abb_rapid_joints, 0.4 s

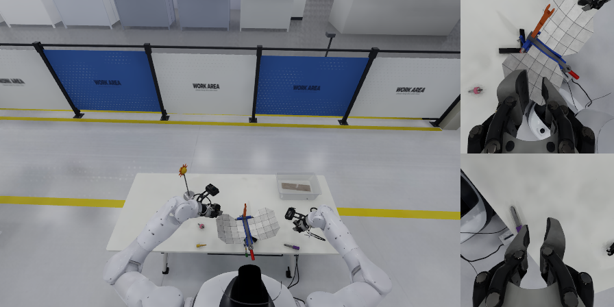R joints -29 -31 30 -80 -23 -40 59, 478 -325 134, 18 34 -92, 85 -52 -3, 24. L joints 30 -37 -50 -112 0 6 -66, 444 106 353, 34 -67 -66, -68 -66 32, 18. Camera -101 44 1323, 70 2 -71, 3 -100 0
T_ROB_R: MoveAbsJ [-29.3,-31.2,30.4,-80.5,-23.3,-39.6,58.9], vmax, fine, tool0;
T_ROB_R: g_MoveTo 24.2;
T_ROB_L: MoveAbsJ [29.9,-36.9,-50.2,-112.3,-0.2,5.6,-65.9], vmax, fine, tool0;
T_ROB_L: g_MoveTo 17.7;

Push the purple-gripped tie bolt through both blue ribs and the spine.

T_ROB_R: MoveAbsJ [-34.0,-34.1,24.9,-85.9,-37.9,-43.2,57.4], vmax, fine, tool0;
T_ROB_R: g_MoveTo 24.4;
T_ROB_L: g_MoveTo 17.5;
